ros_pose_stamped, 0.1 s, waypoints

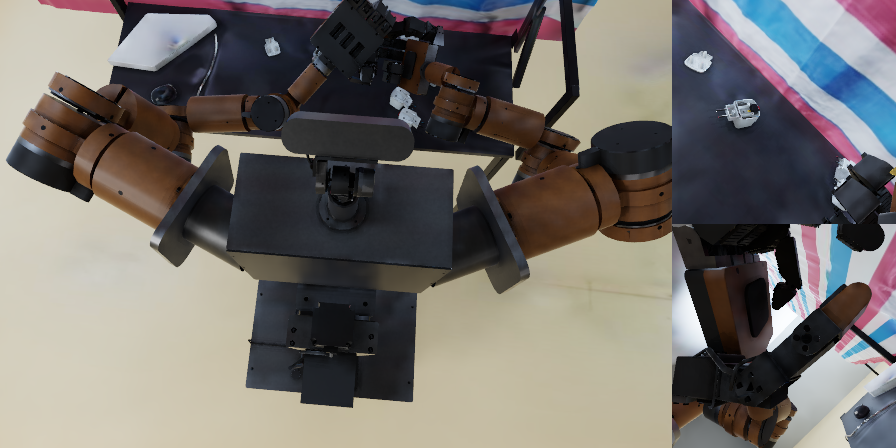R 512 -43 201, 14 91 38, -4 -38 92, 5, tips -96 -83 139, -80 -90 136, -52 -99 131, -37 -90 43, -19 -109 36. L 492 -44 254, 63 -17 -76, 76 -7 65, 34, tips -96 78 145, -92 110 148, -68 127 147, -36 90 44, -19 109 34. Camera -296 -2 1281, 27 1 -96, 8 -100 1
right_pose: {position: {x: 0.5120, y: -0.0432, z: 0.2010}, orientation: {x: 0.048, y: 0.554, z: 0.829, w: 0.055}}
right_gripper: {position: 0.0051}
right_thumb: {thumb_x: -0.0956, thumb_y: -0.0834, thumb_z: 0.1388}
right_index: {index_x: -0.0799, index_y: -0.0903, index_z: 0.1355}
right_middle: {middle_x: -0.0517, middle_y: -0.0993, middle_z: 0.1307}
right_ring: {ring_x: -0.0369, ring_y: -0.0901, ring_z: 0.0434}
right_little: {little_x: -0.0186, little_y: -0.1090, little_z: 0.0359}
left_pose: {position: {x: 0.4919, y: -0.0435, z: 0.2538}, orientation: {x: 0.706, y: 0.618, z: 0.192, w: 0.290}}
left_gripper: {position: 0.0335}
left_thumb: {thumb_x: -0.0958, thumb_y: 0.0781, thumb_z: 0.1450}
left_index: {index_x: -0.0915, index_y: 0.1096, index_z: 0.1479}
left_middle: {middle_x: -0.0679, middle_y: 0.1272, middle_z: 0.1466}
left_ring: {ring_x: -0.0363, ring_y: 0.0902, ring_z: 0.0436}
left_little: {little_x: -0.0188, little_y: 0.1095, little_z: 0.0340}

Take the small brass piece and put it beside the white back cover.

right_pose: {position: {x: 0.5124, y: -0.0420, z: 0.2012}, orientation: {x: 0.049, y: 0.549, z: 0.832, w: 0.052}}
right_gripper: {position: 0.0047}
right_thumb: {thumb_x: -0.0963, thumb_y: -0.0838, thumb_z: 0.1383}
right_index: {index_x: -0.0802, index_y: -0.0906, index_z: 0.1356}
right_middle: {middle_x: -0.0522, middle_y: -0.1001, middle_z: 0.1311}
right_ring: {ring_x: -0.0371, ring_y: -0.0902, ring_z: 0.0430}
right_little: {little_x: -0.0192, little_y: -0.1093, little_z: 0.0349}
left_pose: {position: {x: 0.4913, y: -0.0435, z: 0.2537}, orientation: {x: 0.705, y: 0.620, z: 0.195, w: 0.284}}
left_gripper: {position: 0.0327}
left_thumb: {thumb_x: -0.0956, thumb_y: 0.0775, thumb_z: 0.1456}
left_index: {index_x: -0.0913, index_y: 0.1092, index_z: 0.1478}
left_middle: {middle_x: -0.0680, middle_y: 0.1273, middle_z: 0.1468}
left_ring: {ring_x: -0.0366, ring_y: 0.0905, ring_z: 0.0433}
left_little: {little_x: -0.0189, little_y: 0.1096, little_z: 0.0341}
